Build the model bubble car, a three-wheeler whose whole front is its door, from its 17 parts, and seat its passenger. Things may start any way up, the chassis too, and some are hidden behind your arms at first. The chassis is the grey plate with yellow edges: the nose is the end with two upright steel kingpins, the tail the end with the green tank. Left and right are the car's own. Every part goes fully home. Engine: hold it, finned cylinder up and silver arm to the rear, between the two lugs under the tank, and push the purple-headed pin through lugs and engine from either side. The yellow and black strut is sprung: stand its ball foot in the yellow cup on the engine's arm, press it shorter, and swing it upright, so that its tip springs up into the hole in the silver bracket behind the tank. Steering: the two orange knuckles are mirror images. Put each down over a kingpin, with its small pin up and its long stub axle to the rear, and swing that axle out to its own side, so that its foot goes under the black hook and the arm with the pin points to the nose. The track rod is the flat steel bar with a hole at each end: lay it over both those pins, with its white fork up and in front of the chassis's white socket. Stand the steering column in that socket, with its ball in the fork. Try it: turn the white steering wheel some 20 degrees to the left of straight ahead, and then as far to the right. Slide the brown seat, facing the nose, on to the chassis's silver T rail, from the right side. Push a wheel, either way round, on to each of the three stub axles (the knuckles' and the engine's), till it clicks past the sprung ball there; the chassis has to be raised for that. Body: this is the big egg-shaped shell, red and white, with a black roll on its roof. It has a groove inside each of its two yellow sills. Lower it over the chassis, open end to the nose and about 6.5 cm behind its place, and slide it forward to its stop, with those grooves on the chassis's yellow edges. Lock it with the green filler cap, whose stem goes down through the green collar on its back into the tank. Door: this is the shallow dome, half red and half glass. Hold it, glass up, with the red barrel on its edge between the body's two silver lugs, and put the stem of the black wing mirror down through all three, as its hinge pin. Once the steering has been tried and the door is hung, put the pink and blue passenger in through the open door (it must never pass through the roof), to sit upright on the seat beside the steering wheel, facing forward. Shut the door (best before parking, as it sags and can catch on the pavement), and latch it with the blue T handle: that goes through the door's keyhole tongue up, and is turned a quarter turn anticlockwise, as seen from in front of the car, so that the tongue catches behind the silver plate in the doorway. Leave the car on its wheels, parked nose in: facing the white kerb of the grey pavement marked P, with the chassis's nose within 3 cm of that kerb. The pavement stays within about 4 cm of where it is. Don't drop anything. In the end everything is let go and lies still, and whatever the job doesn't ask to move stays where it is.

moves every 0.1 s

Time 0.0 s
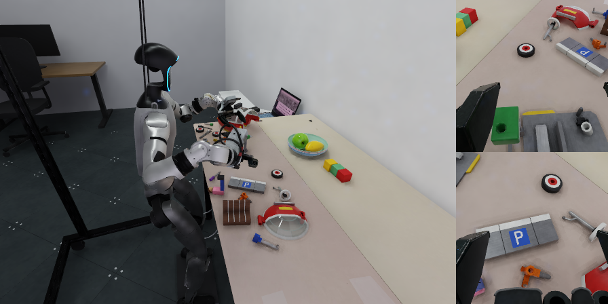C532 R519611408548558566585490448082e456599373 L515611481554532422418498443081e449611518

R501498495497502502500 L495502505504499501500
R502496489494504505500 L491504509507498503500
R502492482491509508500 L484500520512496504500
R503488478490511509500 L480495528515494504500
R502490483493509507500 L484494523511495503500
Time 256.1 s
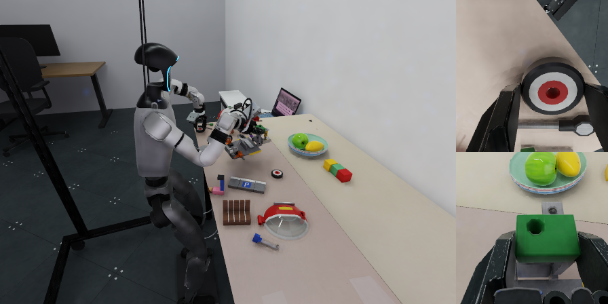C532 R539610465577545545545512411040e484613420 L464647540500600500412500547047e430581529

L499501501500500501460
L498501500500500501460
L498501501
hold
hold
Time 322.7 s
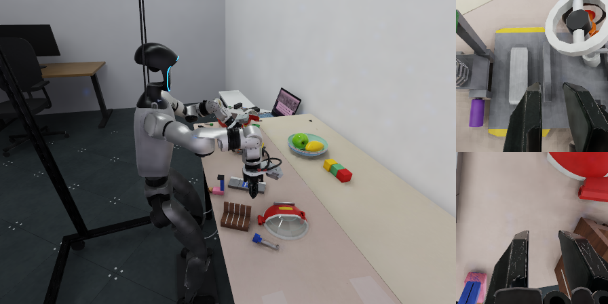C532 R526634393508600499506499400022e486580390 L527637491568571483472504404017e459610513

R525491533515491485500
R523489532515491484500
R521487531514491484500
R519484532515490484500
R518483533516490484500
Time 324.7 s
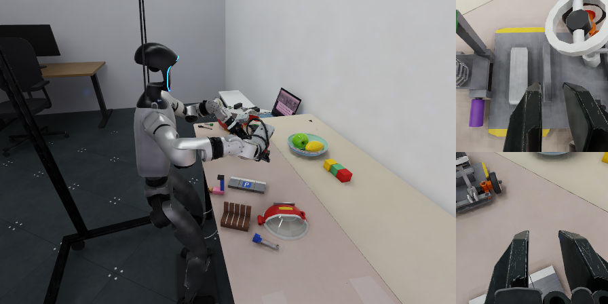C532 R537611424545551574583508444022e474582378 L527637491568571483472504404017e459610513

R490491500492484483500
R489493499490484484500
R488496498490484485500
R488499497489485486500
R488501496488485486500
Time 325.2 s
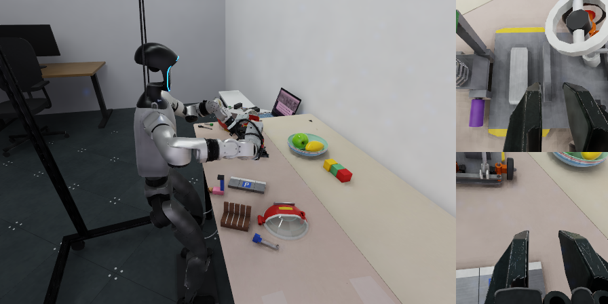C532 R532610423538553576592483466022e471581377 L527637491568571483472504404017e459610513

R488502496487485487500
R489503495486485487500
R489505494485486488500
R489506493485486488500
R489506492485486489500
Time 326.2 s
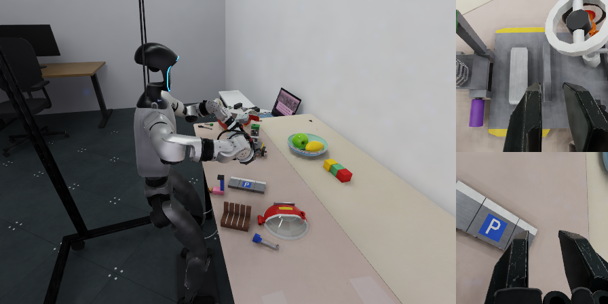C532 R523617417527573562584451521022e468577376 L527637491568571483472504404017e459610513

R492510486483487491500
R492510486483487492500
R492510486483487492500
R493510483482488492500
R492510483482487493500
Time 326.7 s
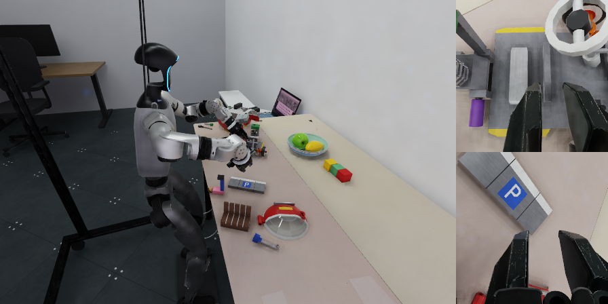C532 R520621410526584547571450549022e467576375 L527637491568571483472504404017e459610513

R491511484483487494500
R492511482482487495500
R492511481482487495500
R493510479482487496500
R493510479482487496500
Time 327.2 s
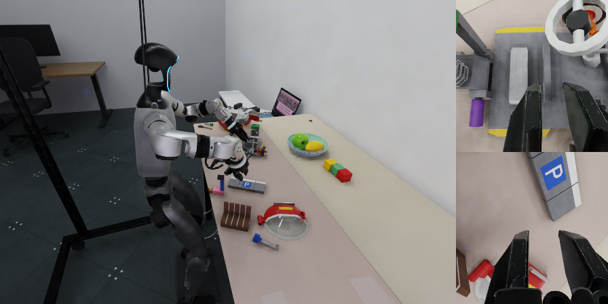C532 R516626403525592529555462574022e466574375 L527637491568571483472504404017e459610513

R492510477481487497500
R492509474480488498500
R491509474480487499500
R491509474481487500500
R491507473482489501500
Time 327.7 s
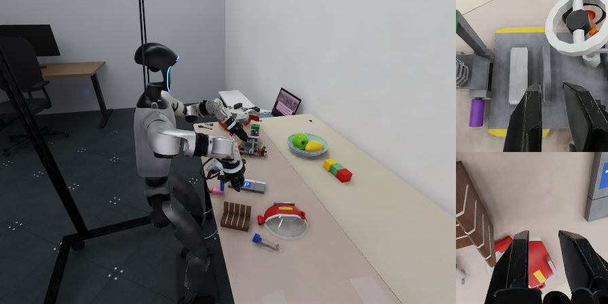C532 R513630393524597507538483591022e465573375 L527637491568571483472504404017e459610513

R492506475484491501500
R493504478486493502500
R495503486491495501500
R496502488493496501500
R496502489493497501500
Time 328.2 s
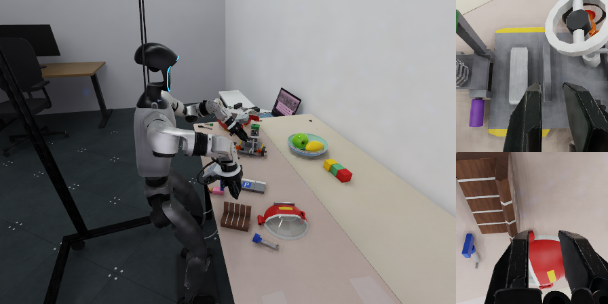C532 R511631386523597495529498596022e464572375 L527637491568571483472504404017e459610513

R496502489493497501500
R496501489493497501500
R496501488493497501500
R495502488493497501500
R496502490494498501500
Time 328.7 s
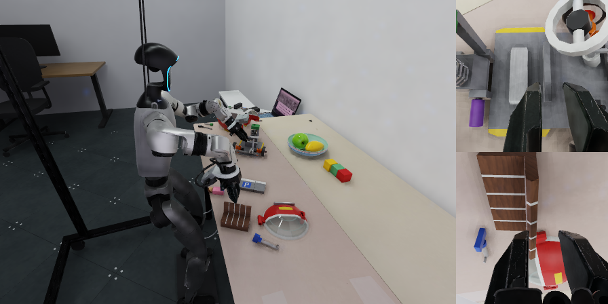C532 R510632382523597487525507597022e464572375 L527637491568571483472504404017e459610513

R497501494497499501500
R498500496
R499500497
R499500497
R499500497
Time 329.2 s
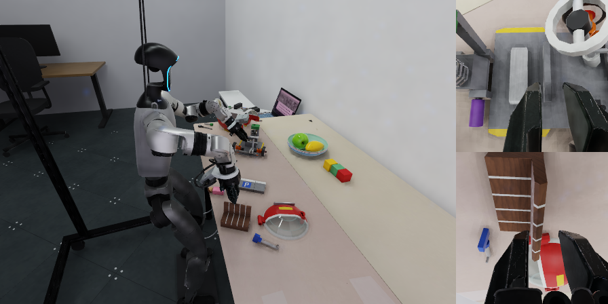C532 R509632381522597486524509597022e464572375 L527637491568571483472504404017e459610513

R499500498
hold
hold
hold
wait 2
R503507498
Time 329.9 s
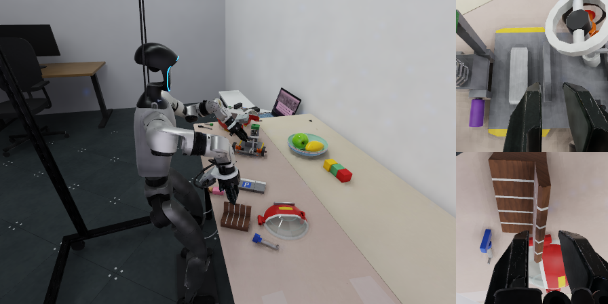C532 R509632381521597486524509597022e464572375 L527637491568571483472504404017e459610513

R504514497
R504513496
R503511495
R503511496
R503511496
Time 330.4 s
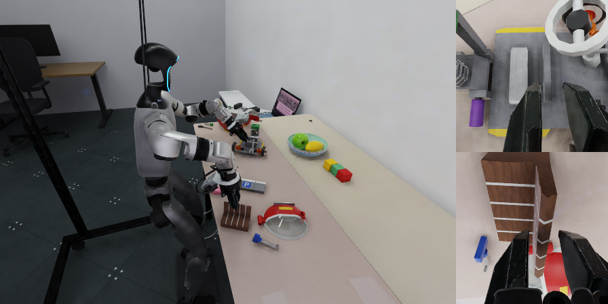C532 R510637380522597486523509597022e465575375 L527637491568571483472504404017e459610513

R503510496
R502507497
R502507498
R502508498
R502509498
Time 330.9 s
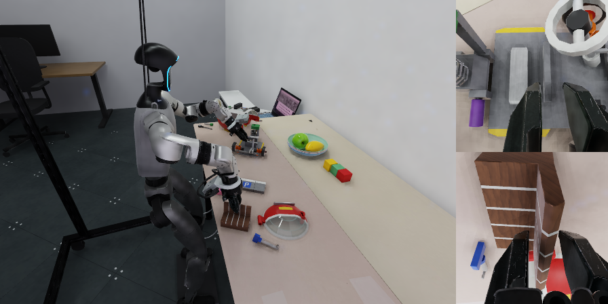C532 R511640380522597486523509597022e466577375 L527637491568571483472504404017e459610513

R501506497
R501503498499500500477
R500502499499500500477
R500502499499500500490
R500502500500500500491
R500502500500500500491
R500502500500501500491
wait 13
R499491500
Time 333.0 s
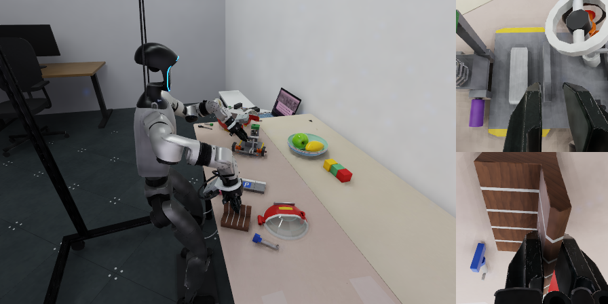C532 R512641379522596485523510597009e467577375 L527637491568571483472504404017e459610513

R499480500
R511469516504500497491
R522466532508498495491
R527473538509498495491
R523483536507498499491
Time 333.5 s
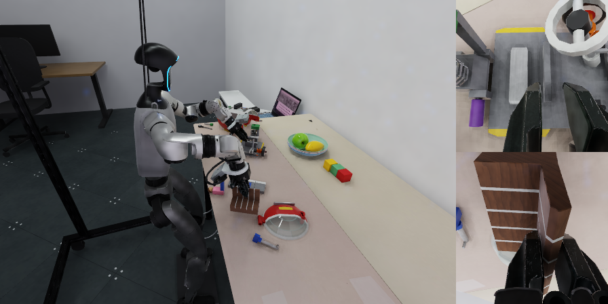C532 R520630388528595491523503597009e470578377 L527637491568571483472504404017e459610513

R520488532505499500491
R518492533503498501491
R515498534500498502491
R514500535500497503491
R513499535499499502491
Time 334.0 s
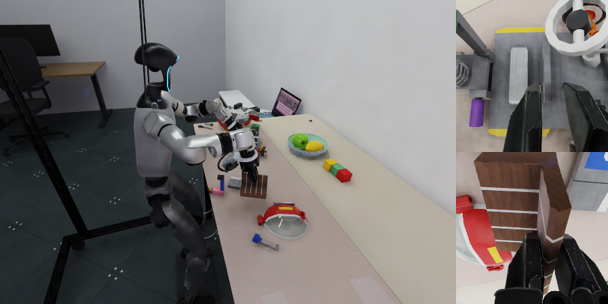C532 R528629404526596494518502598009e481584384 L527637491568571483472504404017e459610513

R512497537499499501491
R511497538
R509496539
R508495539500500499491
R506494541
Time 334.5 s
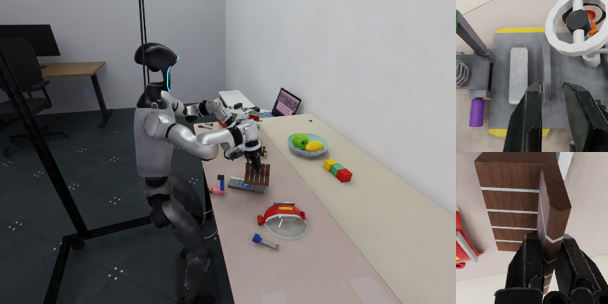C532 R532629420526596492516504599009e489586395 L527637491568571483472504404017e459610513

R504494542
R502494542501502499491e511492524
R501495542501502498491e510490525
R497499540500504499491
R493506541500504501491
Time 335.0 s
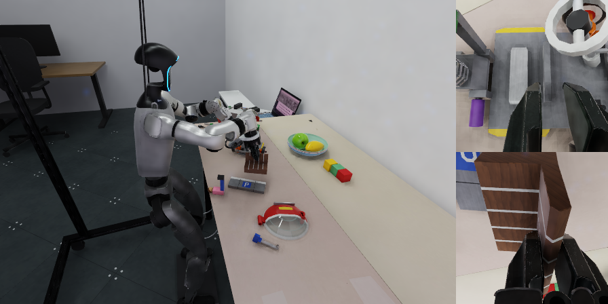C532 R532630438526596490519505598009e494585405 L527637491568571483472504404017e459610513

R493504538500504501491
R497499526501503500491
R497500517499504499491e502491514
R495503516499504500491e502490513
R492507517499503501491
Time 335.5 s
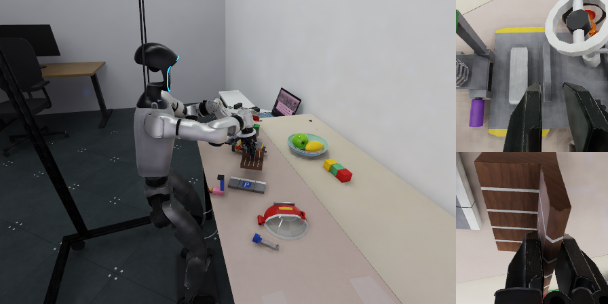C532 R529633447524596487525507597009e495585414 L527637491568571483472504404017e459610513

R492507515499502502491
R495502512
R496500511500501501491
R497499510e500491510
R497500511500501500491e500490511
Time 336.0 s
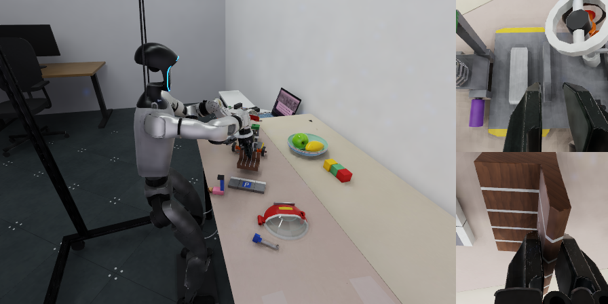C532 R527636451522596484527509596009e495586418 L527637491568571483472504404017e459610513

R497500510
R496502509500501501491
R498498507
R499496506
R501495504
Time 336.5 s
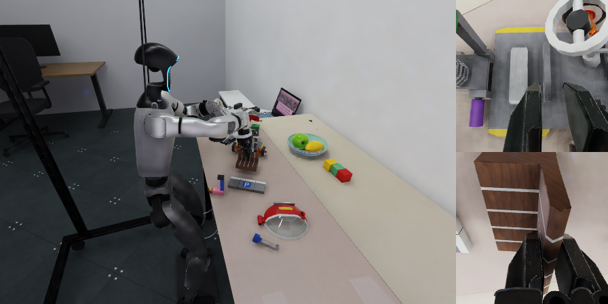C532 R526638453521596483528510595009e495585420 L527637491568571483472504404017e459610513

R500495504
R500495504
R500495504
R500497503
R500499502
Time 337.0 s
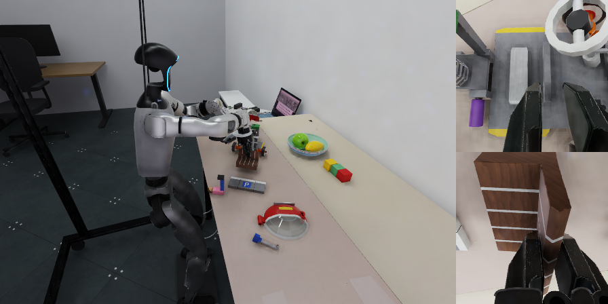C532 R526637454521596484528509595009e495585420 L527637491568571483472504404017e459610513

R500499501
hold
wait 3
R500508500
R499516500
R500517499
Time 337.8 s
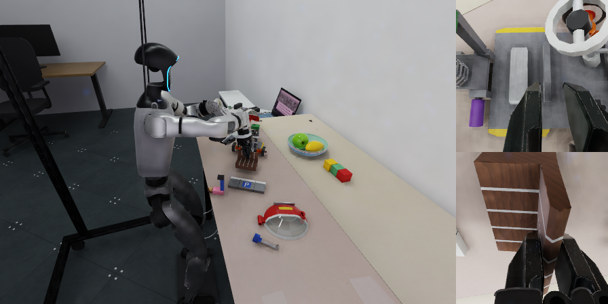C532 R525639454520597485528509596009e495585421 L527637491568571483472504404017e459610513

R501513498
R502507498499501499514
R501504498499501499513
R501503498499501499510
R501503498
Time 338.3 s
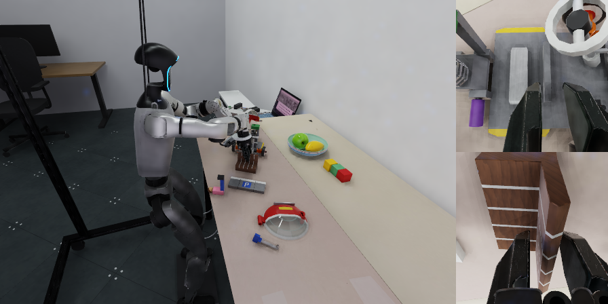C532 R526641454521596484528510595021e495587421 L527637491568571483472504404017e459610513

R501503498
R500503499
R500502499
R498493501
R496484502
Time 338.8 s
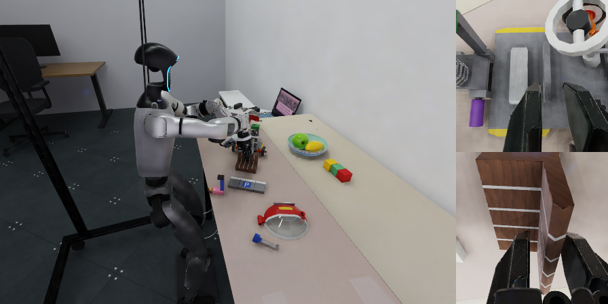C532 R526640453522596483528511595021e495586421 L527637491568571483472504404017e459610513

R494477504e501480498
R493475506e500478499
R493486504
R495497501
R498499500
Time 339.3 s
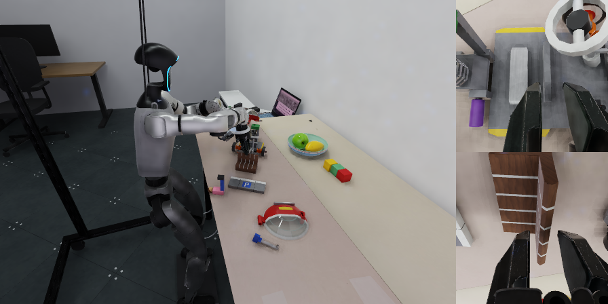C532 R524634455522596483528510595021e495581421 L527637491568571483472504404017e459610513

hold
R499498501
hold
hold
hold
